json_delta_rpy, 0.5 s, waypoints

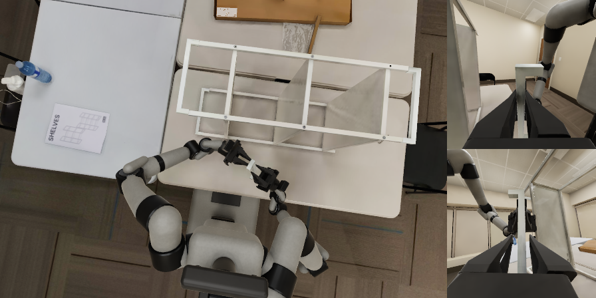R 254 -86 238, 38 73 57, 91 -40 -9, 32. L 273 -58 303, -37 -90 22, -92 40 7, 14. Camera 227 38 1309, 8 2 -100, 15 -99 0

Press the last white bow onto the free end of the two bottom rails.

{"right": {"position": {"x": 0.6, "y": 0.6, "z": 1.9}, "rotation": {"roll": -0.2, "pitch": -0.3, "yaw": 0.2}, "grip": 0.00}, "left": {"position": {"x": 0.3, "y": 0.6, "z": 0.1}, "grip": 0.00}}
